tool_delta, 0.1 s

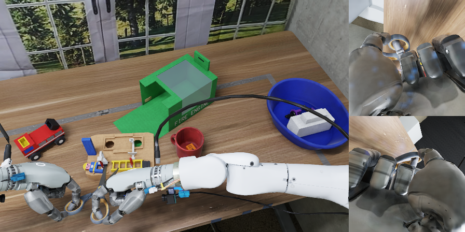R -170 709 241, -45 60 -66, 71 -20 -67, 4, tips -49 -155 228, -48 -166 229, -23 -142 136, -2 -144 133, 17 -151 126. L -250 714 260, 16 90 -41, 32 35 88, 5, tips -71 155 214, -73 169 216, -45 148 126, -24 150 123, -4 157 116. Camera 852, 0 79 61, 100 0 0

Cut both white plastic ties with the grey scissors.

R494491506500500500496t500500500i500500500m500500500 L513494496500500500495t500499500i500500500r500500500
